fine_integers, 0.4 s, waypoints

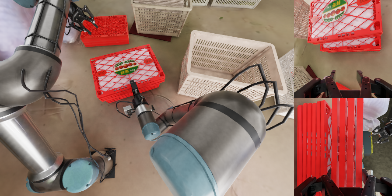R 425 82 179, 92 29 -26, 25 8 96, 70. L 756 310 298, 1 -51 -86, -26 83 -50, 55. Camera 103 24 749, 39 -3 -92, -5 -100 2
42481,8199,17856,12110,16516,12555,6984,75584,30988,29761,3904,-29480,8191,5481

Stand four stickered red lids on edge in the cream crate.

51239,2259,27928,12572,16912,11705,2985,75587,30988,29768,3882,-29475,8203,5460
